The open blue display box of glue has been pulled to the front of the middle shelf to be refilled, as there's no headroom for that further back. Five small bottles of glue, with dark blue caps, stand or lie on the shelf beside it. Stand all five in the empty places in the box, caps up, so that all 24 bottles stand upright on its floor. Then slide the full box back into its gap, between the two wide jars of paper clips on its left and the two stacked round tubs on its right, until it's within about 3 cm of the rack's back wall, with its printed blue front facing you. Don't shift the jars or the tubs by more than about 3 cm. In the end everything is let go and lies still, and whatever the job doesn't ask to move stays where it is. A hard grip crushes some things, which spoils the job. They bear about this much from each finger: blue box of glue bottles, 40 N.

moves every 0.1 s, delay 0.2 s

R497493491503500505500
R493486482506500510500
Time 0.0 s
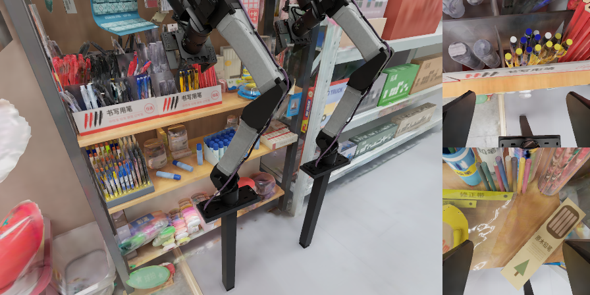C532 R564549506463556575590500544087 L473550437465556575590499544087

R488483462506495517500
R486477448506491524500
R485475436502486530500
R483475432499482533500
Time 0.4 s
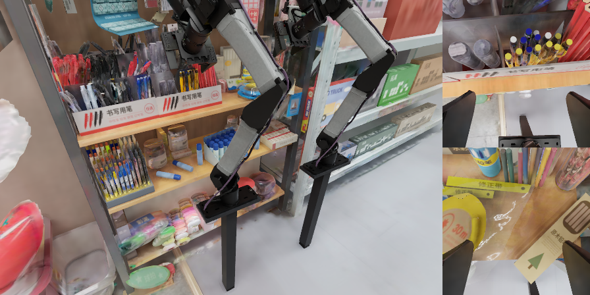C532 R560549497454553571586505551087 L473550437465556575590499544087

R482479434494480533500
R482482437490479532500
R482490445489482528500
R480498450489484523500
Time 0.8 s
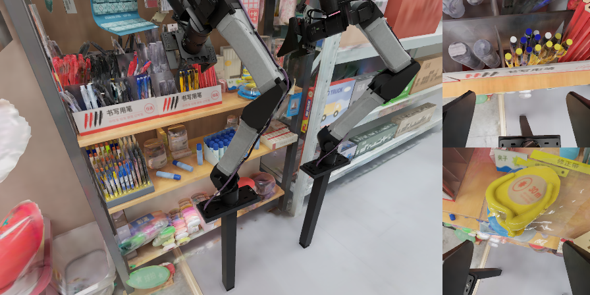C532 R556546472423538552563528573087 L473550437465556575590499544087

R474515461496492515500
R470526471502500511500
R466541482513509507500
R465548491520516505500
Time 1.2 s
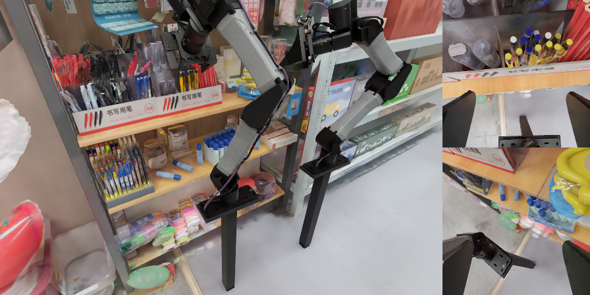C532 R550553452409530528538539584087 L473550437465556575590499544087

R468550498523521507500
R471548501524525509500
R475546507520526512500
R480540511515527514500
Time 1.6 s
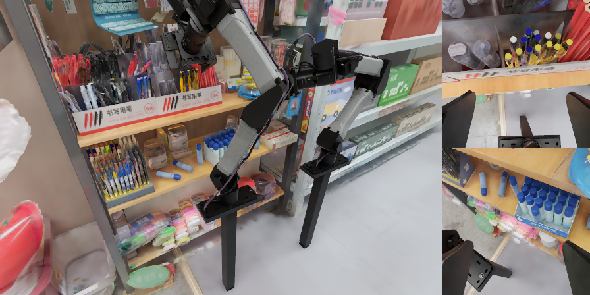C532 R540574445411528536543522588087 L473550437465556575590499544087

R485528518507525516500
R488517520502522517500
R491507517498516515500
R494506514498512511500
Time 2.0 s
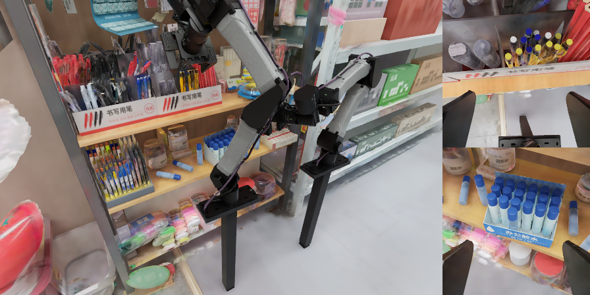C532 R532598445420516558559501581087 L473550437465556575590499544087

R497502509499508507500
R499502507500505503500
R500500503500502501500
R500499500500500500500
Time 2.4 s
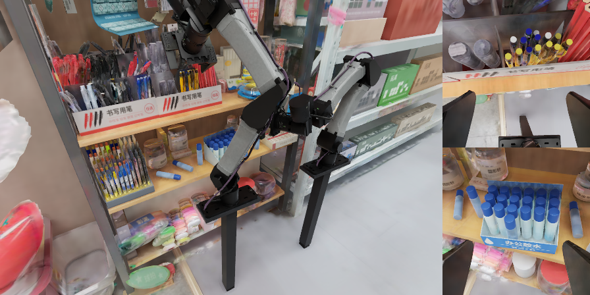C532 R529603448425509566566508574087 L473550437465556575590499544087

hold
hold
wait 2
R485507493504494490461
R470515486507487481461
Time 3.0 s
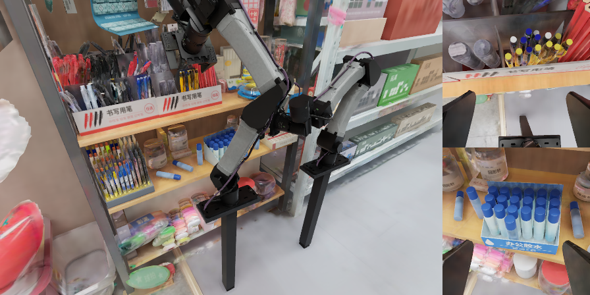C532 R529603448425509566567509574087 L473550437465556575590499544087

R449531480510479468476
R436543477510474461500
R427553477508471459500
R425560478505469459500
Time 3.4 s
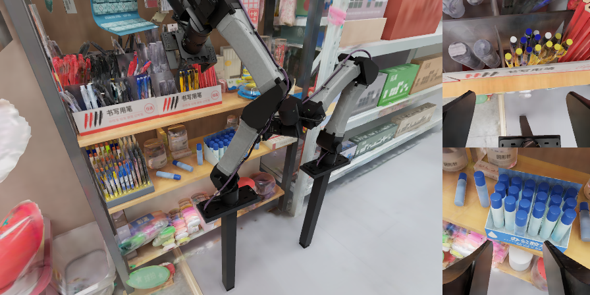C532 R519609445422520559559493581049 L473550437465556575590499544087

R425557480499471466500
R426552481495474473500
R429542478487483485500
R430535476481491494500
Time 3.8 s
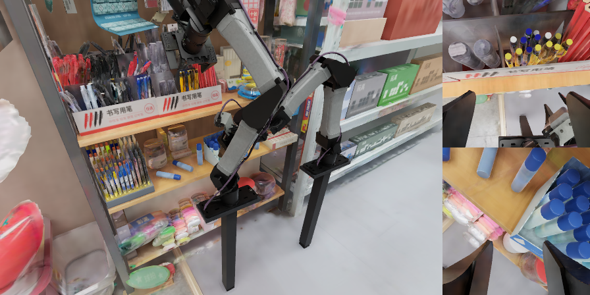C532 R494627441423548541531472591049 L473550437465556575590499544087

R431527475475499503500
R431521477471506508500
R441514484477507510500
R449509489485505512500
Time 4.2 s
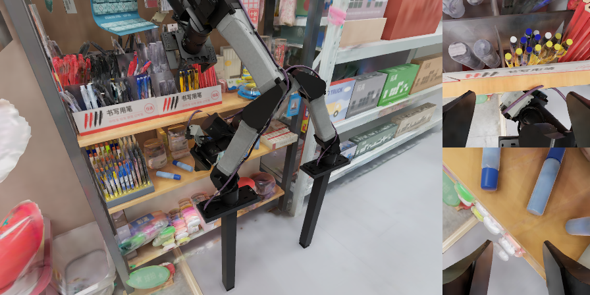C532 R472638435423558525522487597049 L473550437465556575590499544087

R467506495493503508500
R477504498497501507500
R489498500499501504500
R497494500500501502500
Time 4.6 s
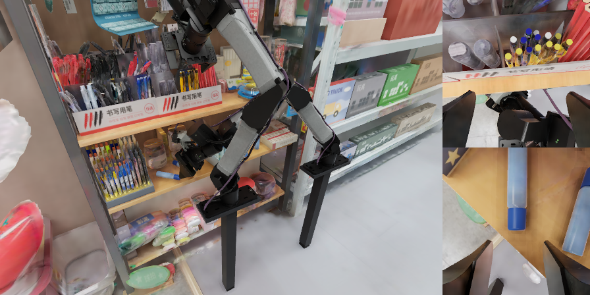C532 R460644431421558521526501596049 L473550437465556575590499544087

R498494500
R497494500
R497494501
R497494501
R497494501
R497494501
R497494501
R497495501
R497495501
R497495501
R497494501
R497495501
R497495501
R487502503500501503500
R477509505501500504500
R474514506501500504500
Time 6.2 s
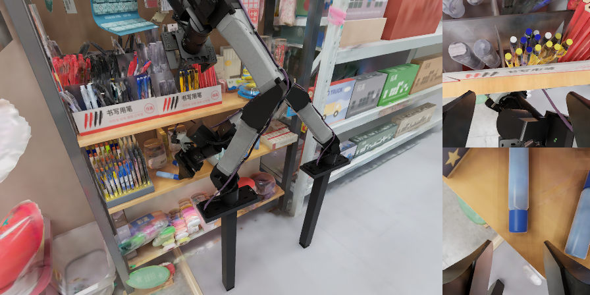C532 R459644431421557521526501596049 L473550437465556575590499544087

R478522508
R486522509
R488516506
R495507503501499500500
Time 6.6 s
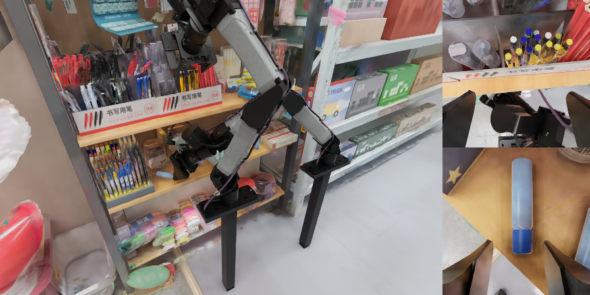C532 R454647432420556522528502596049 L473550437465556575590499544087

R500502501500500499500
R501502501
R501503501
R501503501
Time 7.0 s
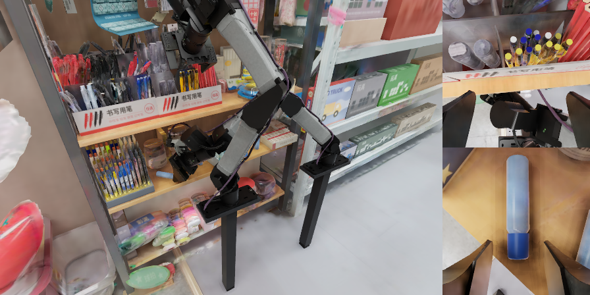C532 R453649433420556522528501596049 L473550437465556575590499544087

R501503501
R501503501
R501503501
R501503501
R501502501
R500502501
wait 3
R500501500500500500462
R500501500500500500462
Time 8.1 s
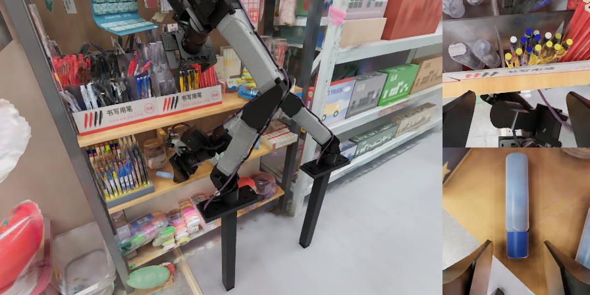C532 R454649433421557523528501596049 L473550437465556575590499544087

R499501500500500500477
R499501501500500500491
R499501500500500500491
R499501500500500500491
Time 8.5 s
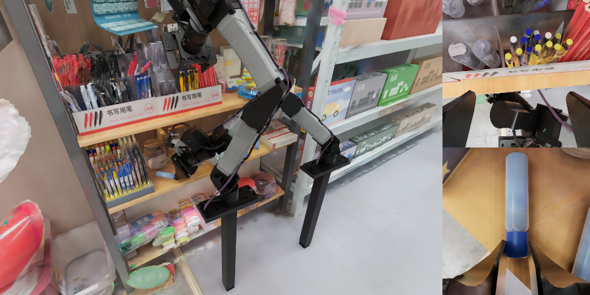C532 R454649433421557523528501596021 L473550437465556575590499544087

R504470499503499501490
R509440498505498501490
R534442505517489487490
R553447513528481477490
R557448512536469472490
R558458508539460468490
R561468507539454464490
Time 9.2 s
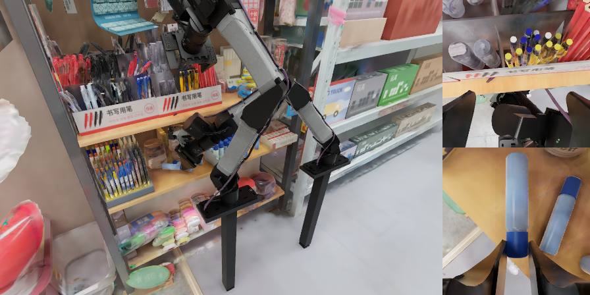C532 R460639435426562524521488597021 L473550437465556575590499544087

R560469508536452463490
R559461515532451465490
R558455522530451467490
R556454524528450468490
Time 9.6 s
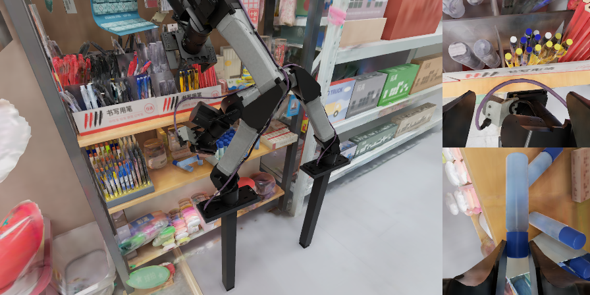C532 R479630440443579522469454583021 L473550437465556575590499544087

R555457524528449468490
R549461528530450468490
R545463532533451468490
R539473526535452467490
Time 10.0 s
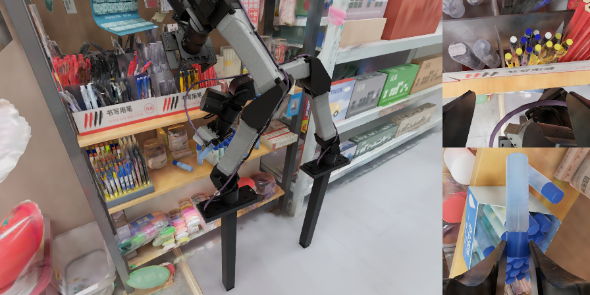C532 R494618446457588522424452544021 L473550437465556575590499544087

R535479521538452466490
R525495515541455464490
R519510511543457462490
R511517503538464469490
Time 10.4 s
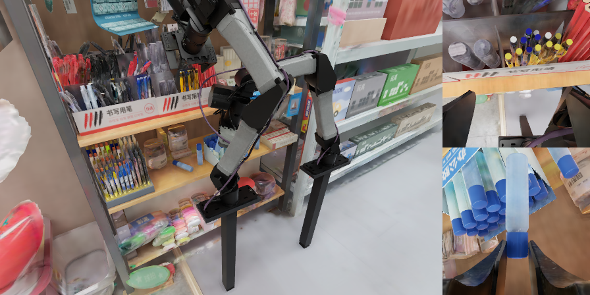C532 R502612453470590533405471492021 L473550437465556575590499544087

R503523499532471475490
R502521502520483484490
R500517504509492492490
R502507504503498498490
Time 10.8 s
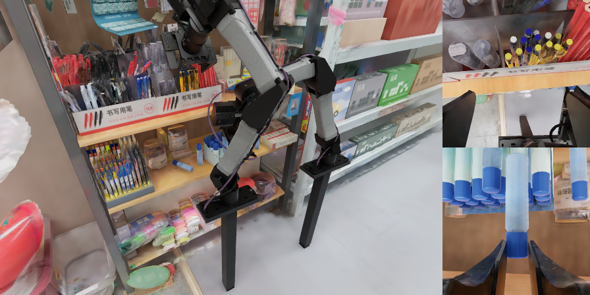C532 R504616452477583551410502456021 L473550437465556575590499544087

R503500502500500500490
R505500501
R506500501
R506500501
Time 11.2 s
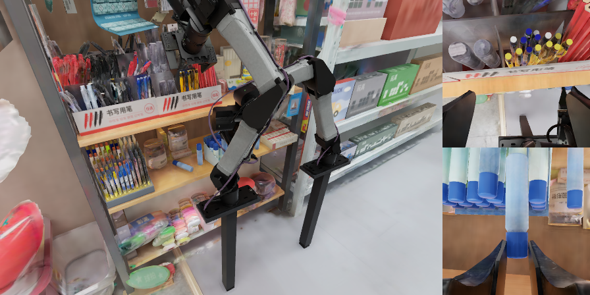C532 R503617452477582552412505453021 L473550437465556575590499544087

R506500501
R506500501
R506500502
R506500502
R505499501
R504498501
R504498501
R504498501
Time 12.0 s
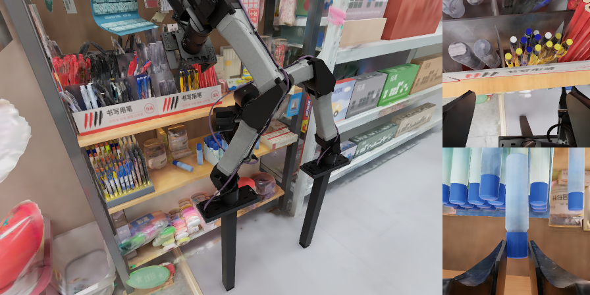C532 R503618452477582552412505453021 L473550437465556575590499544087

R504498501
R504498501
R504498501
R504498501
R504498501
R503497501
R503497501
R502498501
R502498501
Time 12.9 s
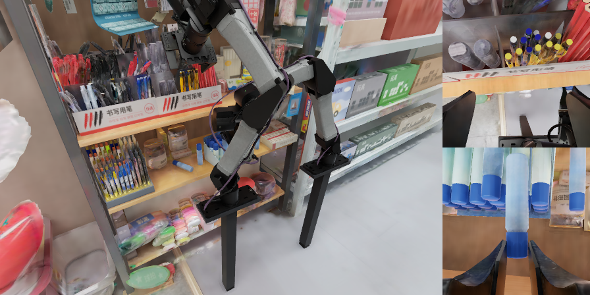C532 R503618452477582552412506453021 L473550437465556575590499544087

R502498501
R502498501
R502498501
R502498501
R502499501
R502499501
R502499501
R502500501
R502500501
R498496506502499503490
R493492511503497507490
R491498512503497508490
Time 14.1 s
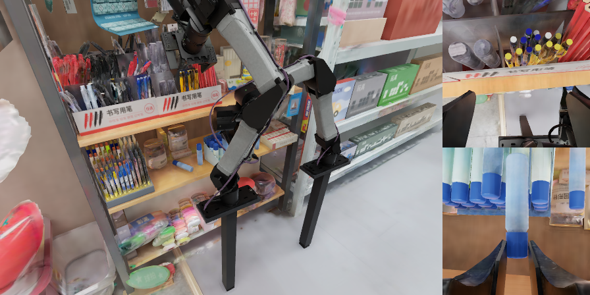C532 R504617452477582552412505453021 L473550437465556575590499544087

R486503513502498509490
R486525507501499503490
R488544501501499498490
R489545498500500498490
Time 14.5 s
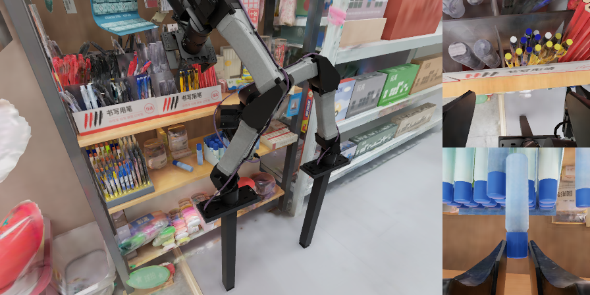C532 R505618455474581552413503451021 L473550437465556575590499544087

R491545497500500499490
R492538497
R493532498
R493528498500501500490
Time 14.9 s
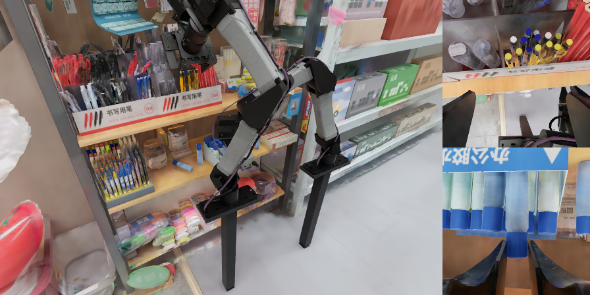C532 R504627455475581553413505452021 L473550437465556575590499544087

R493526498
R493515498
R494505498
R494503498
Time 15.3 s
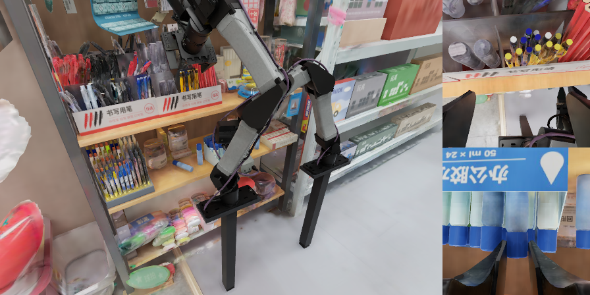C532 R504632455475581553413505452021 L473550437465556575590499544087

R494503498
R494503499
R494503499
R494503499
R494503498
R494503498
R495505499
R497507500
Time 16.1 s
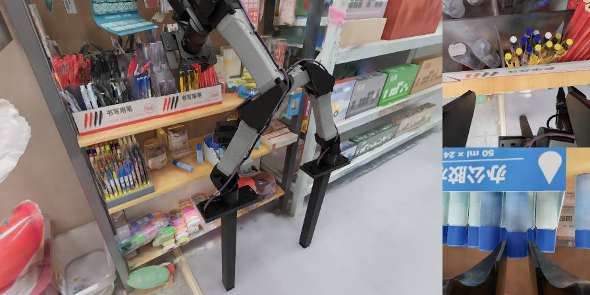C532 R503631455475581553413504452021 L473550437465556575590499544087

R498507500
R498507499
R498507499
R497507499
R498507500500500499514
R498507500500500499507
R498507499
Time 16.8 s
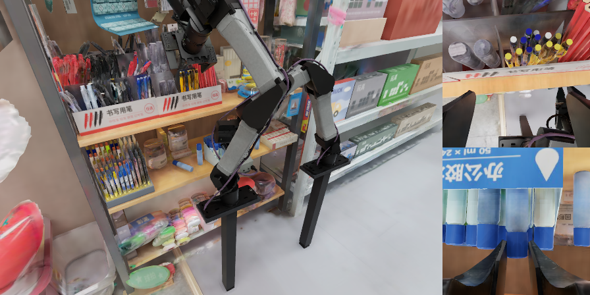C532 R503631455474581552413503452021 L473550437465556575590499544087

R497507499
R498507499
R498507499
R498507499
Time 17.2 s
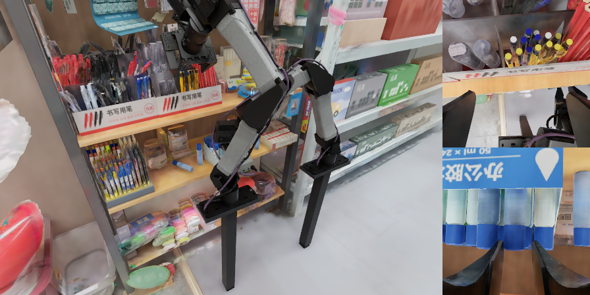C532 R503631455474581552413503452028 L473550437465556575590499544087

R500490496500500501500
R502473493501500502500
R503466493502500502500
R503461493502499502500
R495470498510495494500
R488481503517492486500
R468491512526491482500
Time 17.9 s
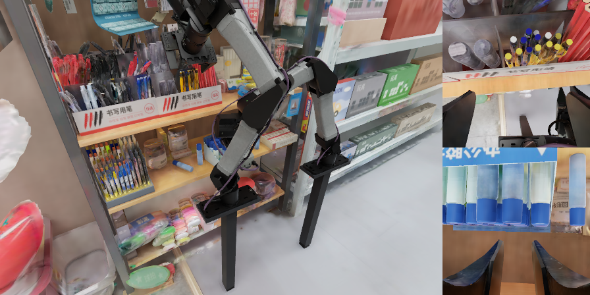C532 R503623453473581553413503451028 L473550437465556575590499544087

R455504520533490479500
R452523516525499490500
R454534509515508502500
R467535497500513512500
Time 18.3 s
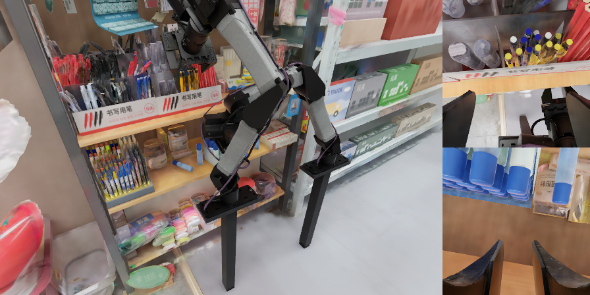C532 R493617454475573563417516447028 L473550437465556575590499544087

R478534487489514516500
R489537486483515515500
R488543485479516515500
R487549488482510508500
